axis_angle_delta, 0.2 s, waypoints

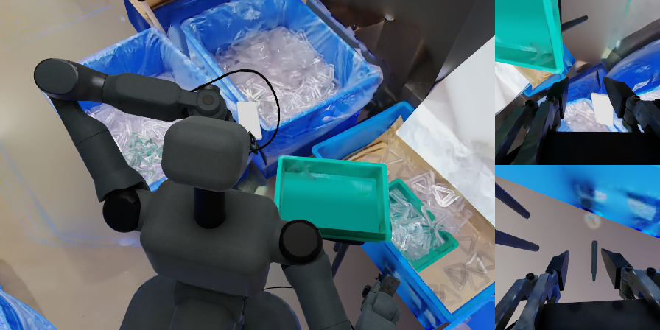R 119 -502 203, 46 -13 -88, -33 -94 -3, 44. L 316 -16 588, 26 -30 -92, -13 93 -34, 45. Camera -434 -190 1720, 53 13 -84, 23 -97 0

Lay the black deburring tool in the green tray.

right position: -0.5 0.0 -3.6; rotation: -0.06 0.90 -0.42 3.4; gripper: 4.5
left position: 0.0 -0.1 0.0; rotation: -0.75 -0.15 -0.64 0.3; gripper: 4.5
